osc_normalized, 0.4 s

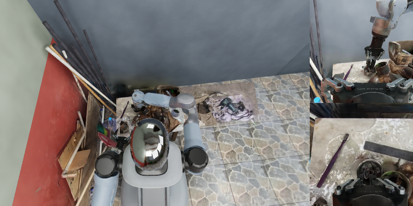R 508 147 41, 14 17 -97, 19 -97 -14, 14. L 292 206 160, 95 -15 -28, -15 -99 2, 103. Camera -121 -19 1339, 47 0 -88, -1 -100 -1

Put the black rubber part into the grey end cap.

[0.010, -0.006, -0.001, -0.005, -0.007, -0.003, 0.43, 0.000, 0.000, 0.000, 0.000, 0.000, 0.000, -1.00]
